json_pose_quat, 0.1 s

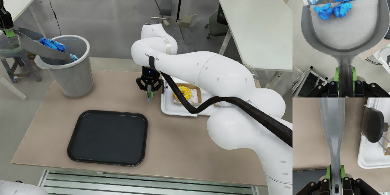R 539 33 77, -30 0 -95, -3 -100 1, 21. L 497 537 431, -10 7 -99, -61 -79 0, 27. Camera -65 -3 823, 62 5 -79, 8 -100 0
{"right": {"position": [0.539, 0.033, 0.077], "rotation": [0.002, 0.988, -0.014, -0.151], "gripper": 0.021}, "left": {"position": [0.497, 0.537, 0.431], "rotation": [0.019, -0.945, 0.321, 0.059], "gripper": 0.027}}

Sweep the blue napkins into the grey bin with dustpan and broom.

{"right": {"position": [0.540, 0.032, 0.075], "rotation": [0.000, 0.988, -0.013, -0.152], "gripper": 0.000}, "left": {"position": [0.507, 0.535, 0.438], "rotation": [0.034, -0.940, 0.329, 0.086], "gripper": 0.000}}
